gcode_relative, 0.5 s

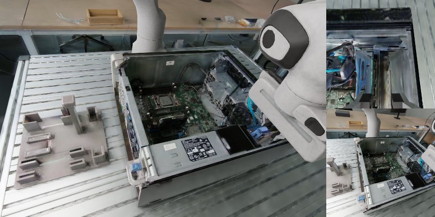R 368 430 174, -12 18 -98, 84 54 0, 21. Camera 678 170 478, -67 -4 -74, -24 96 16

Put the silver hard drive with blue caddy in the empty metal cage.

G91 G1 X1.0 Y0.1 Z-5.3 A0.0 B0.0 C0.0 S17.7
